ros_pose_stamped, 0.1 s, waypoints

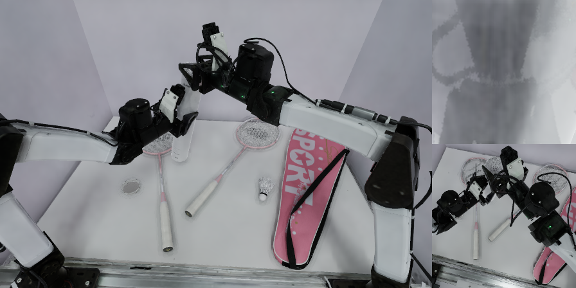R 398 82 444, 63 78 8, -78 63 0, 65. L 418 109 291, 82 -57 -3, -56 -79 -25, 64. Camera -174 7 670, 75 1 -66, 3 -100 2
right_pose: {position: {x: 0.3976, y: 0.0822, z: 0.4440}, orientation: {x: -0.293, y: 0.611, z: 0.316, w: 0.664}}
right_gripper: {position: 0.0650}
left_pose: {position: {x: 0.4176, y: 0.1092, z: 0.2912}, orientation: {x: 0.651, y: -0.300, z: 0.687, w: 0.122}}
left_gripper: {position: 0.0644}

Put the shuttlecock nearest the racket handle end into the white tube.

right_pose: {position: {x: 0.3902, y: 0.0774, z: 0.4562}, orientation: {x: -0.286, y: 0.597, z: 0.322, w: 0.677}}
right_gripper: {position: 0.0861}
left_pose: {position: {x: 0.4167, y: 0.1076, z: 0.2970}, orientation: {x: 0.643, y: -0.302, z: 0.693, w: 0.122}}
left_gripper: {position: 0.0579}
